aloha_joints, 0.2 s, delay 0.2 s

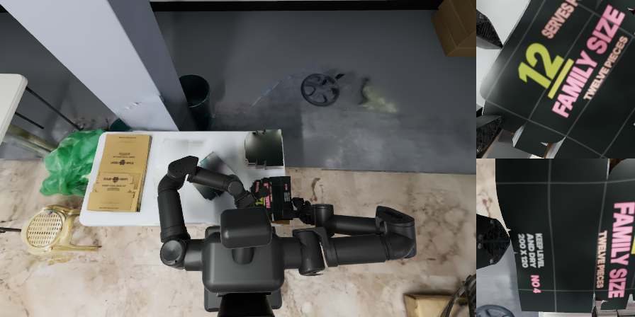R joints 12 -104 44 -154 -20 47 -14, 249 -307 90, 47 9 -88, 88 -3 47, 0. L joints 97 164 69 -115 134 40 53, 194 -64 81, -7 -20 -98, -85 -50 16, 84. Camera 64 12 1314, 33 0 -94, 0 -100 0
[1.697, 2.858, 1.198, -2.006, 2.346, 0.697, 0.926, 0.78, 0.208, -1.819, 0.761, -2.684, -0.341, 0.815, -0.245, 0.00]

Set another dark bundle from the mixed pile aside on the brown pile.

[1.737, 2.850, 1.213, -1.993, 2.312, 0.705, 0.925, 0.76, 0.232, -1.788, 0.759, -2.666, -0.310, 0.805, -0.240, 0.00]
